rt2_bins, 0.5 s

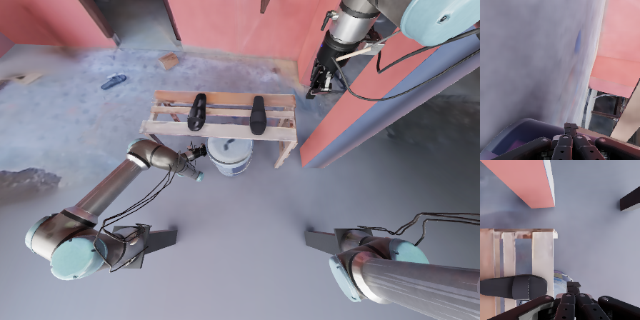R 482 -217 810, 0 1 -100, -100 6 0, 0. L 658 246 101, 57 -76 -32, 36 -12 92, 0. Camera 104 4 1178, 38 1 -92, 1 -100 -1

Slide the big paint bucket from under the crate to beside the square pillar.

0 128 128 128 128 128 128 255 140 114 118 133 130 108 255
